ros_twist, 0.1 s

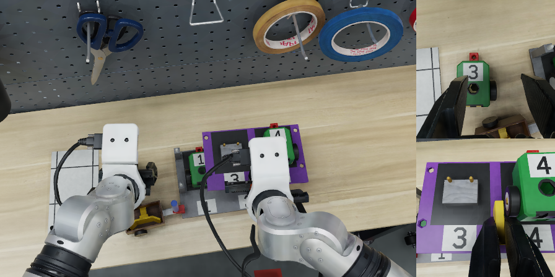R 301 -41 96, 68 1 -73, 0 -100 -1, 7. L 333 155 69, 56 -6 -83, -10 -100 1, 50. Camera 107 55 787, 35 -3 -94, -10 -100 0

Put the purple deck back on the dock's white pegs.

right_twist: {linear: {x: -0.003, y: 0.066, z: -0.005}, angular: {x: -0.02, y: -0.02, z: 0.11}}
right_gripper: {position: 0.000}
left_twist: {linear: {x: 0.002, y: 0.022, z: -0.006}, angular: {x: -0.04, y: 0.00, z: -0.08}}
left_gripper: {position: 0.049}
